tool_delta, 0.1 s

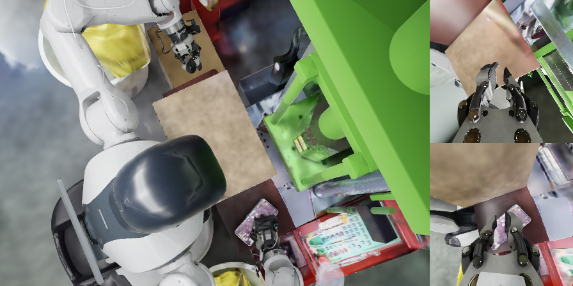R 148 1476 -32, -25 60 76, 97 16 19, 17. L -60 1377 472, 44 63 -64, 86 -51 9, 10. Camera 1691, 0 99 15, 100 0 0

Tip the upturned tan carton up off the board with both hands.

R519487505504507492494 L495486506492500482498
